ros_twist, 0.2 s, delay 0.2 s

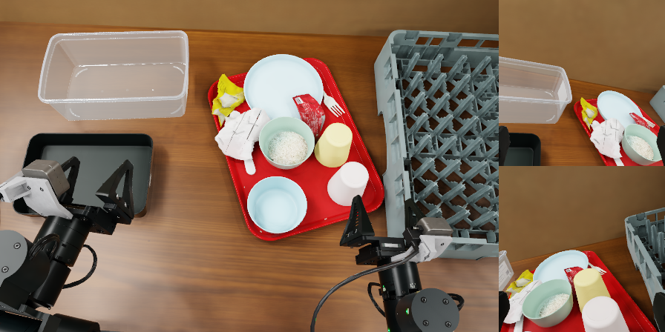R 243 -234 200, 99 10 -3, 8 -95 -30, 95. L 252 203 277, 97 -20 -11, -15 -94 30, 96. Camera 27 -31 817, 40 2 -91, 5 -100 0

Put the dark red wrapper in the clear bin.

right_twist: {linear: {x: 0.000, y: 0.000, z: 0.000}, angular: {x: 0.00, y: 0.00, z: 0.00}}
right_gripper: {position: 0.095}
left_twist: {linear: {x: 0.097, y: -0.080, z: -0.028}, angular: {x: -0.26, y: 0.60, z: -0.20}}
left_gripper: {position: 0.087}
